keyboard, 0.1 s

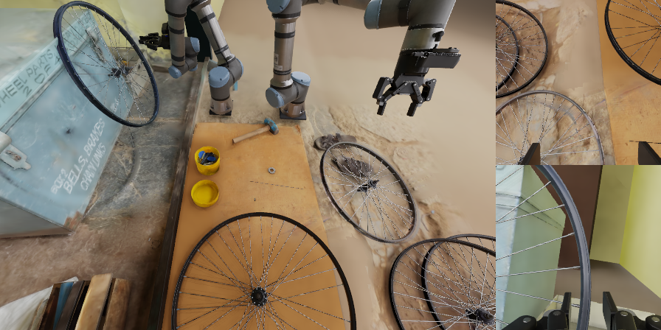R -602 524 1254, -99 -11 -11, -10 -14 99, 33. L 452 384 465, -1 88 -47, -100 1 5, 88. Camera 831, 2 81 58, 100 -3 0

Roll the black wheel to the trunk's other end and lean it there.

R> a6 r1 s1 x1
